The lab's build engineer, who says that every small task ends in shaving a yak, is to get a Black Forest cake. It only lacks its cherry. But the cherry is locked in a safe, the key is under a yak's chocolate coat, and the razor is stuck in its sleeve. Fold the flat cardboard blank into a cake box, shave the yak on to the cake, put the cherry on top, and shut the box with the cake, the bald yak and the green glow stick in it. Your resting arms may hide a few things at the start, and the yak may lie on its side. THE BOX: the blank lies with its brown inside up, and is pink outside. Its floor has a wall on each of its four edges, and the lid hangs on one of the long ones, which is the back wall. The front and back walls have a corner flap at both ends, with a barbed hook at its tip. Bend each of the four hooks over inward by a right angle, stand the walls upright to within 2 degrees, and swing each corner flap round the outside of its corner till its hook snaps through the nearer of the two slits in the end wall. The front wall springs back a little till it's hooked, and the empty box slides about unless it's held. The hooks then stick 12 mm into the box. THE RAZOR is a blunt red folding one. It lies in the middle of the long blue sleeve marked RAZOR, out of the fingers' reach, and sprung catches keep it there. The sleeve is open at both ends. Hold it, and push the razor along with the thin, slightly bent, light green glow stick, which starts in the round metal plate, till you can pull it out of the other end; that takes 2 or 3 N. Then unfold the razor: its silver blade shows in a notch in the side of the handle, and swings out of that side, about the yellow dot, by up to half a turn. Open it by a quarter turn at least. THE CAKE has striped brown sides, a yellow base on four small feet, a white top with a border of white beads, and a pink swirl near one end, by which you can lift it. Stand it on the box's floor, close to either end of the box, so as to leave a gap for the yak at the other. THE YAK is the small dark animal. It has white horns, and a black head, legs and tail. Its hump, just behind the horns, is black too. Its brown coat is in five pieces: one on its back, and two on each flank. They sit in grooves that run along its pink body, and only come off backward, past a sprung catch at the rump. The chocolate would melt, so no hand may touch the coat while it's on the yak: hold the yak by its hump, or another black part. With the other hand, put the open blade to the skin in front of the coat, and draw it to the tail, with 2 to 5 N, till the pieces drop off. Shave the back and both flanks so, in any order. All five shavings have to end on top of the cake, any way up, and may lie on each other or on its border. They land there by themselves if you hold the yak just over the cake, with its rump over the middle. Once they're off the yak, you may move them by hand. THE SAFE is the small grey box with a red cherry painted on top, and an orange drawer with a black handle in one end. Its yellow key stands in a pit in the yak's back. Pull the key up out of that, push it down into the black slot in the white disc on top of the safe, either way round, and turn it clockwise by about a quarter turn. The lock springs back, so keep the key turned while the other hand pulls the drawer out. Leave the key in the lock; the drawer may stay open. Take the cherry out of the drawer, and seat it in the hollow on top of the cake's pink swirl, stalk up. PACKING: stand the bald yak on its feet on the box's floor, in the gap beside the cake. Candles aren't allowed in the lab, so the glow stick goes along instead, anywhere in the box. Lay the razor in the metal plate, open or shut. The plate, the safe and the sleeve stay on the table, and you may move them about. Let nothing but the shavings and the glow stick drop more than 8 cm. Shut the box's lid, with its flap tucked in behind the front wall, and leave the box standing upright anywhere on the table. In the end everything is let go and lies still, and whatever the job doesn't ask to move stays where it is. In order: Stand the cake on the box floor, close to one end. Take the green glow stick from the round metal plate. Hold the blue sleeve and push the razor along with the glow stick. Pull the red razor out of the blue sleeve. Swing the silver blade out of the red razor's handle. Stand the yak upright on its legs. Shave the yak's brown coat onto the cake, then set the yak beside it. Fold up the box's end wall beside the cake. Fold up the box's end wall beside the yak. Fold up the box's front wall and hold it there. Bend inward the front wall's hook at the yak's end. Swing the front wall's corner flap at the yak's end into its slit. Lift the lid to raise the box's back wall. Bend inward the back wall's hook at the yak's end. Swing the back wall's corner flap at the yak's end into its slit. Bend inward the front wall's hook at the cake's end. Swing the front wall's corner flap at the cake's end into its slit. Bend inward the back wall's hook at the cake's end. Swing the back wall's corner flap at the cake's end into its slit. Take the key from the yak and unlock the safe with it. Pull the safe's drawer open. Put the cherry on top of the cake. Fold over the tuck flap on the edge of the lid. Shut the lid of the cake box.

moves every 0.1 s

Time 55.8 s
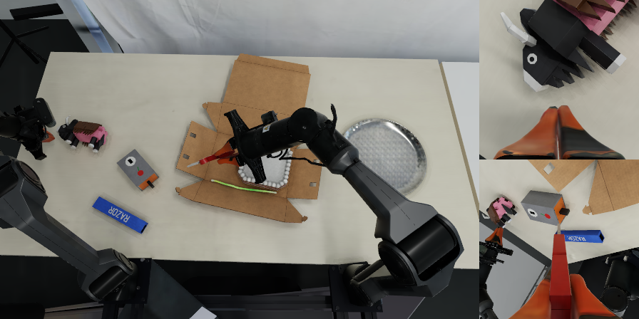C568 R483663314425566502540547421012 L353708348509597524547517414000

hold
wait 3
L500477501503497500540
L501454501506494501540
L502455503504480498540
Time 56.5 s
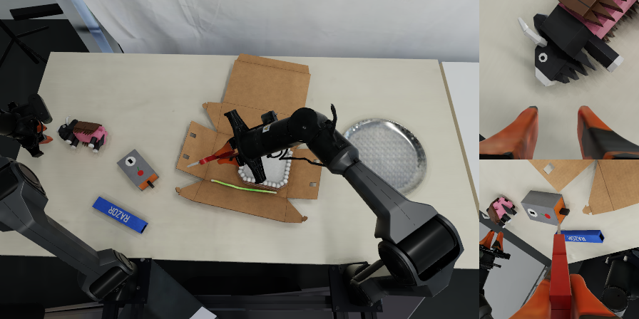C568 R483663314425566502540547421012 L353700349506596528551521417038

L504466504502466493540
L506482504500457488533
L507491504498454486517
L506493504499454485500
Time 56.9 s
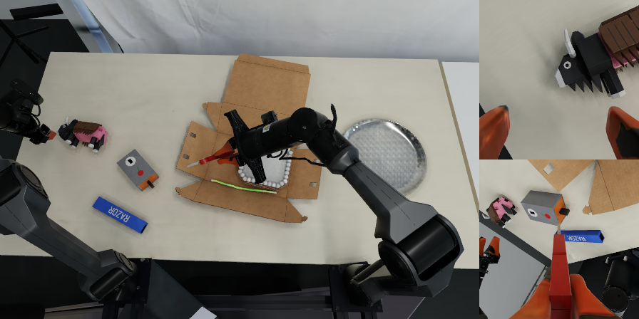C568 R483663314425566502540547421012 L355694351503595530585513449077

L505493505499453485500
L505494505499453486500
L505494506499453486500
L505497506499453486500
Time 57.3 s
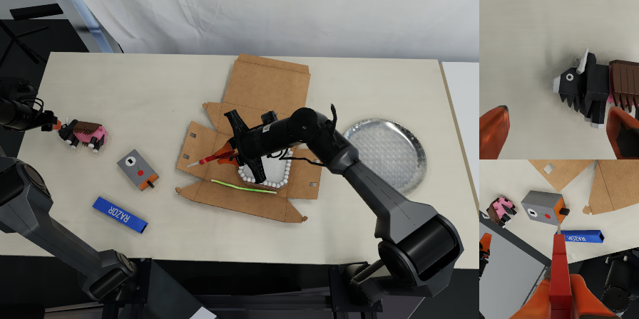C568 R483663314425566502540547421012 L357693352502596529600498501077

L505499506499453486500
L504504506499453486500
L504508506498453486500
L503510506498453486500
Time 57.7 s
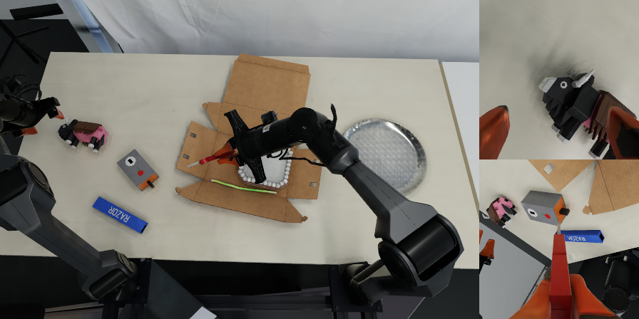C568 R483663314425566502540547421012 L359693354501596527584484552077

L503511506498452486500
L503511507498452486500
L502510508499453487500
L501509508499460489500
